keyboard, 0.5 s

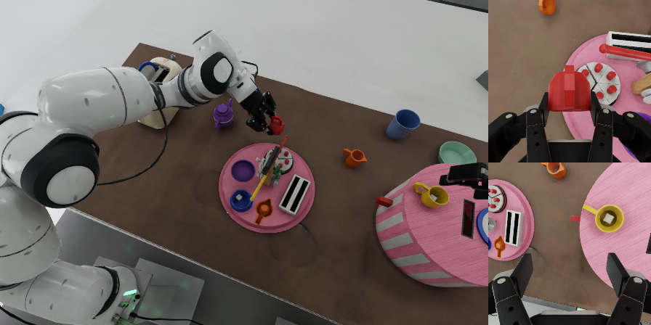R 435 510 188, -15 94 29, 93 23 -29, 78. L 90 731 484, 59 75 -32, -42 -6 -91, 50. Camera 859, -1 90 43, 100 1 0

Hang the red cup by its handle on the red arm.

R> x1 L> d30 f1 s16 i5 e4 j5 x41
